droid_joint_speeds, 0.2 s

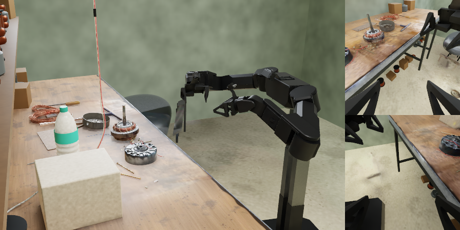R joints -76 40 61 -92 -92 33 51, 573 -53 149, 11 87 -47, 99 -13 0, 99. L joints 70 -59 -60 137 81 33 -37, 512 130 162, 72 -62 -32, -65 -76 0, 70. Torso joints 40. Base. Camera 1079 1764 756, -19 -92 -34, -98 21 0

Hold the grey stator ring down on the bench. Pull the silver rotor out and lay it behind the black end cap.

[0.00, 0.00, 0.00, 0.00, 0.00, 0.00, 0.00, 0.01, 0.00, 0.00, 0.00, 0.00, 0.00, 0.00, 0.00, 0.30, 0.000, 0.045, 0.022, -0.03]
